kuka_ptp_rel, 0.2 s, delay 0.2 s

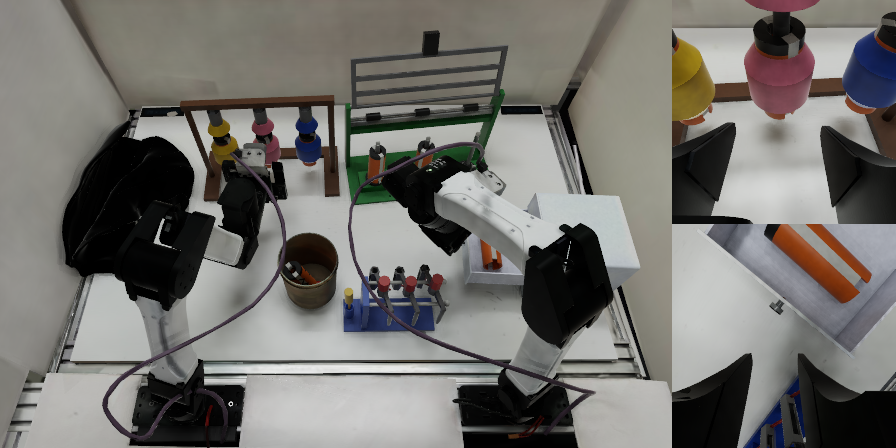R joints 34 100 81 -75 38 88, 291 -199 132, 30 -53 -79, -81 -58 8, 37. L joints -17 112 43 64 -13 -2, 487 194 105, 99 -7 -8, -7 -100 1, 73. Camera -178 14 954, 52 1 -85, 0 -100 -2

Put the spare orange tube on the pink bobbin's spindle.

R: PTP_REL {A1 -3.53, A2 -1.21, A3 1.77, A4 -0.34, A5 -4.81, A6 -9.99}
R: GRIP(44.2)
L: GRIP(73.4)
